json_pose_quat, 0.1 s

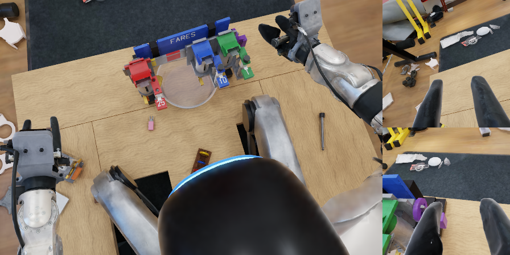R 381 -264 372, 90 14 -42, 8 -98 -17, 36. L 336 239 427, 95 -13 -28, -24 -89 -38, 30. Camera 118 34 942, 21 -9 -97, -38 -92 0
{"right": {"position": [0.381, -0.264, 0.372], "rotation": [0.093, -0.841, 0.013, -0.532], "gripper": 0.036}, "left": {"position": [0.336, 0.239, 0.427], "rotation": [0.081, -0.770, 0.218, -0.594], "gripper": 0.030}}

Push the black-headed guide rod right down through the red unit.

{"right": {"position": [0.364, -0.288, 0.347], "rotation": [0.070, -0.867, 0.054, -0.490], "gripper": 0.035}, "left": {"position": [0.336, 0.246, 0.431], "rotation": [0.095, -0.769, 0.214, -0.595], "gripper": 0.031}}
